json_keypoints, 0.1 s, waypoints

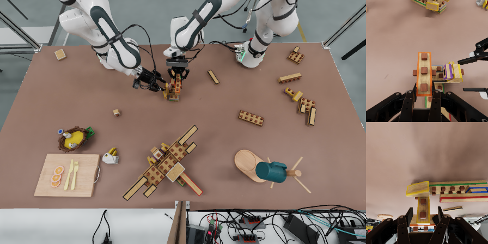R 274 -111 109, 6 72 -69, -100 9 0, 60. L 251 -16 111, 50 -4 -86, -8 -100 0, 32. Camera 827 28 939, -34 -2 -94, 0 100 -2
{"right": {"points": [266.7, -198.2, 191.5, 313.9, -114.7, 109.0, 234.2, -107.9, 109.1]}, "left": {"points": [191.3, -10.9, 214.8, 249.4, -41.8, 111.1, 253.5, 10.1, 111.0]}}

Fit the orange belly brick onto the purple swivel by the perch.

{"right": {"points": [273.7, -179.5, 169.9, 320.4, -98.2, 85.1, 240.8, -91.8, 84.9]}, "left": {"points": [190.8, -10.4, 215.0, 250.1, -25.3, 111.3, 251.6, -5.4, 111.2]}}
